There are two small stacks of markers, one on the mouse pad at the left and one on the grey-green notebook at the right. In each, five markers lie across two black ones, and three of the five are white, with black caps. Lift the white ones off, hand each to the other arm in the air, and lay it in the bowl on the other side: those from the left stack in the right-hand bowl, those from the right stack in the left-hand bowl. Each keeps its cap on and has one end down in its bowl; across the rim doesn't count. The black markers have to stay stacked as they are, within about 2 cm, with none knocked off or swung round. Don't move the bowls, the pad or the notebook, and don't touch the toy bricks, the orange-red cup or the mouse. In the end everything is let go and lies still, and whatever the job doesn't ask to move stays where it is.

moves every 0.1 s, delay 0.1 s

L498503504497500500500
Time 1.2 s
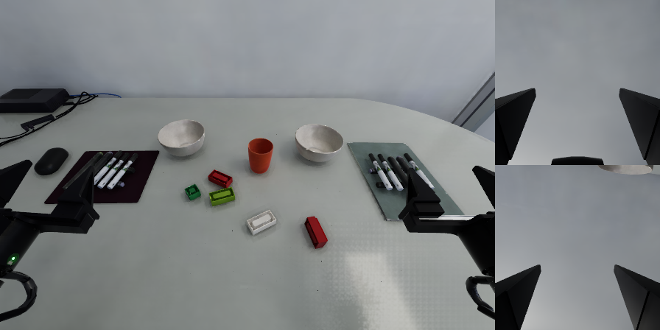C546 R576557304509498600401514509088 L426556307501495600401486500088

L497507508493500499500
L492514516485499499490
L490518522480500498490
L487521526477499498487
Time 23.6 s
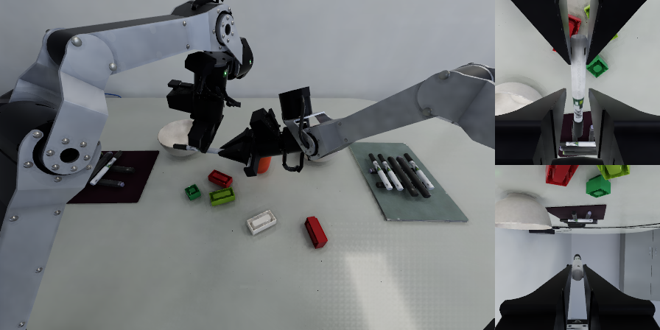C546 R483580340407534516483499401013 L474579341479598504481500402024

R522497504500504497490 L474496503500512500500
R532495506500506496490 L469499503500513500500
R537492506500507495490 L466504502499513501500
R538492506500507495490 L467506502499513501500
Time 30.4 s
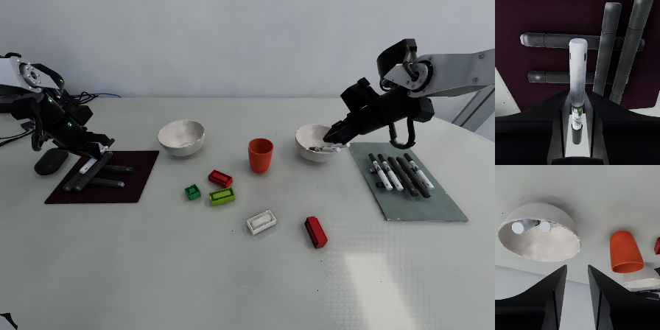C546 R550581354462580546422499437025 L396598353502598520401500511013

R478500493504492504505 L520468501502491501490
R474500493505491505505 L525471499502486501490
R470500491505490505500 L534476498501485501490
R470499490505490505500 L536481497501484500490
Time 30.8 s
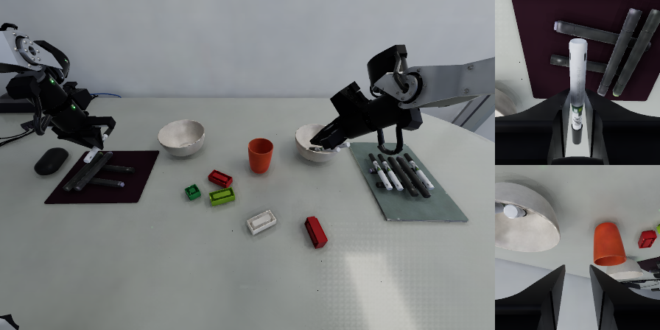C546 R541581352452575546429499429029 L404587352498598521400499493013

R471499491505490506500 L536487496501483500490
R471499491505490506500 L536491495500483501490
R471500491505490506500 L537495494500484501490
R470500491505489506500 L538497495500484500490
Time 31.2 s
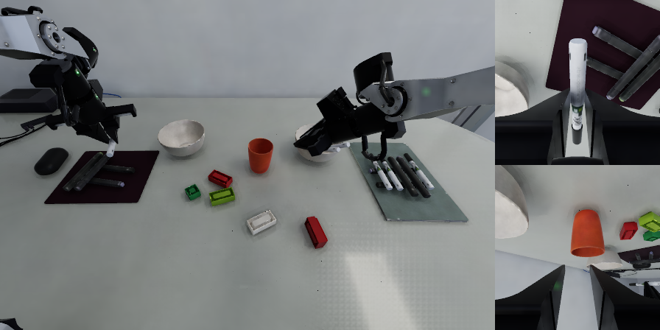C546 R530581349441567545439499421029 L417583351492597521406500466013

R470501491504490506500 L538498494500483500490
R471501491503490506500 L537498495500483501490
R471503491503490507505 L537498495500483501490
R471504491503490507505 L537498496500483500490
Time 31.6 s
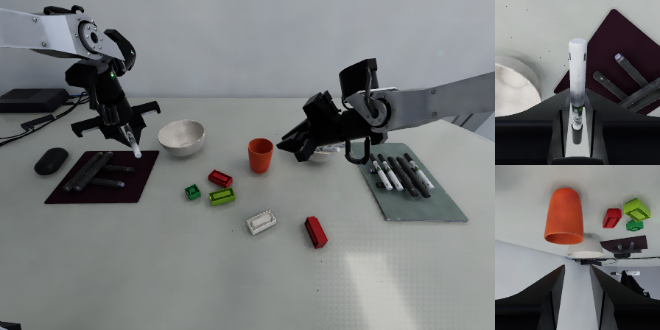C546 R518579347430559541450500414030 L430582348487598518419500442013

R471504491502490506500 L537499496500484500490
R471504490501490506500 L537499496500484500490
R471503492502491507500 L538499496500483500490
R471502492502491507500 L537499497500483501490
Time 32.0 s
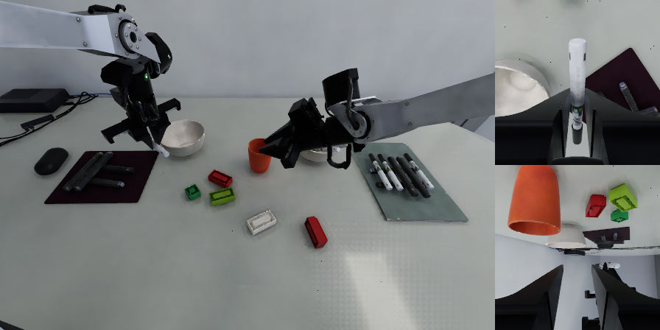C546 R507579344421551533461500408034 L444582346484598514437501422013

R471503492502490507500 L537499497500483501490
R471503492501490507500 L538499497500483500490
R471503495501491506500 L538499497500485500490
R473502496501493506500 L534499497500487500490
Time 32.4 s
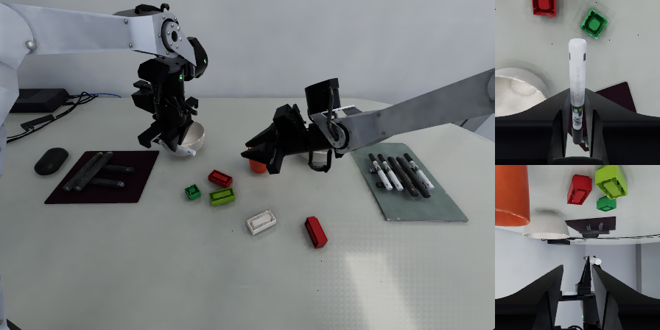C546 R496580341413543524473499404034 L457582343481598508460500408013

R481501497501495504500 L525499498500491500490
R486502498501496503500 L520499499500494500490
R487501499501496503500 L518499499500494500490
R488501499501496502500 L516499499500494500490
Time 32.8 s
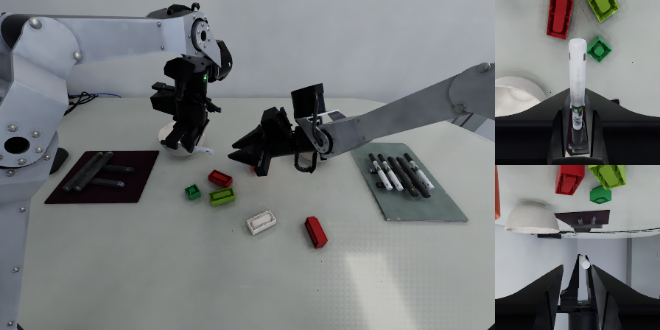C546 R489580340410538520478499402034 L466582342479598506473500404013

R490501499500497502500 L515500498500496500490
R492500500 L512499499500497500490
R494500500 L509499499
R494501500500498501500 L509499499500498500490
